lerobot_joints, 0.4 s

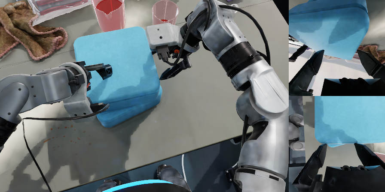R joints -87 -50 66 43 31 14 84, 363 -110 142, -1 55 -83, 100 0 -1, 68. L joints -89 53 -62 7 36 -43 -55, 367 50 159, 51 -31 -81, 18 95 -25, 82. Camera 87 -9 667, 36 -8 -93, -23 -97 0
{"right_j1.pos": -86.6, "right_j2.pos": -49.8, "right_j3.pos": 66.2, "right_j4.pos": 43.3, "right_j5.pos": 30.9, "right_j6.pos": 13.5, "right_j7.pos": 84.0, "right_grip.pos": 83, "left_j1.pos": -88.7, "left_j2.pos": 52.8, "left_j3.pos": -62.1, "left_j4.pos": 7.0, "left_j5.pos": 36.0, "left_j6.pos": -42.6, "left_j7.pos": -54.6, "left_grip.pos": 100}

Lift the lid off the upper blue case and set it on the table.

{"right_j1.pos": -90.5, "right_j2.pos": -48.7, "right_j3.pos": 66.8, "right_j4.pos": 42.9, "right_j5.pos": 33.1, "right_j6.pos": 14.0, "right_j7.pos": 86.3, "right_grip.pos": 82, "left_j1.pos": -91.7, "left_j2.pos": 51.2, "left_j3.pos": -60.5, "left_j4.pos": 8.3, "left_j5.pos": 31.3, "left_j6.pos": -45.1, "left_j7.pos": -54.1, "left_grip.pos": 100}
